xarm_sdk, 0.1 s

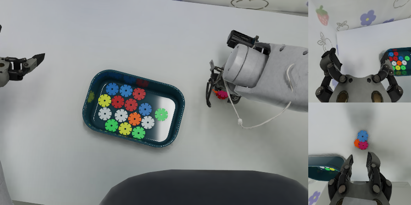R 418 -137 62, 9 6 -99, -32 -94 -9, 41. L 458 347 219, 79 -21 -57, -27 -96 -2, 121. Camera 187 30 1020, 19 1 -98, 5 -100 0
right.set_servo_cartesian([418.3, -137.4, 61.8, -175.0, -3.7, -18.8])
right.set_gripper_position(286)
left.set_servo_cartesian([457.8, 347.3, 218.9, -177.9, -54.9, -17.4])
left.set_gripper_position(850)

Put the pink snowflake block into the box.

right.set_servo_cartesian([421.2, -144.8, 50.4, -175.0, -3.7, -19.5])
right.set_gripper_position(283)
